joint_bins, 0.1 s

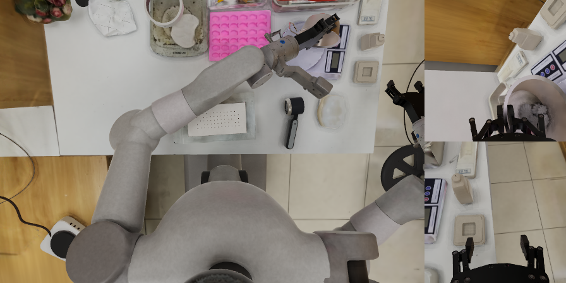R joints -28 21 50 -111 3 51 50, 318 -519 111, 71 -3 -71, -4 -100 0, 70. L joints -46 -1 69 -71 32 5 -24, 469 -276 161, 41 -82 -40, -43 21 -88, 7. Camera 304 -2 863, -19 5 -98, -2 -100 -5

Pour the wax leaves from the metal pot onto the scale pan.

128 128 128 128 128 128 128 255 126 131 136 122 140 131 128 0
